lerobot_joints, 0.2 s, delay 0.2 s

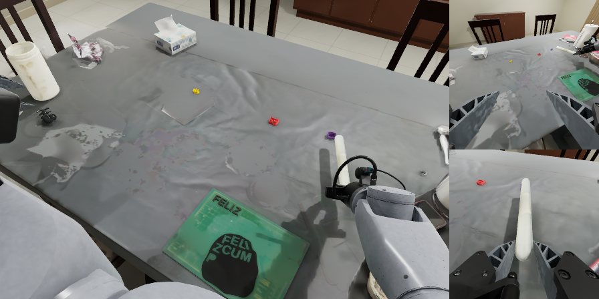R joints 130 34 -153 -73 65 23 4, 560 -302 51, 65 23 -72, 33 -94 0, 26. L joints -1 54 5 -128 -62 23 -44, 254 398 311, 75 -31 -59, -40 -92 -2, 83. Camera 26 -221 714, 58 31 -76, 48 -88 0
{"right_j1.pos": 129.6, "right_j2.pos": 34.5, "right_j3.pos": -152.9, "right_j4.pos": -73.4, "right_j5.pos": 65.4, "right_j6.pos": 23.2, "right_j7.pos": 4.3, "right_grip.pos": 31, "left_j1.pos": -0.7, "left_j2.pos": 54.1, "left_j3.pos": 4.7, "left_j4.pos": -127.9, "left_j5.pos": -62.0, "left_j6.pos": 23.4, "left_j7.pos": -44.2, "left_grip.pos": 100}

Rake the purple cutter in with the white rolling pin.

{"right_j1.pos": 142.4, "right_j2.pos": 50.1, "right_j3.pos": -157.0, "right_j4.pos": -43.6, "right_j5.pos": 57.3, "right_j6.pos": 22.3, "right_j7.pos": 19.3, "right_grip.pos": 0, "left_j1.pos": -0.7, "left_j2.pos": 54.1, "left_j3.pos": 4.7, "left_j4.pos": -127.9, "left_j5.pos": -62.0, "left_j6.pos": 23.4, "left_j7.pos": -44.2, "left_grip.pos": 100}
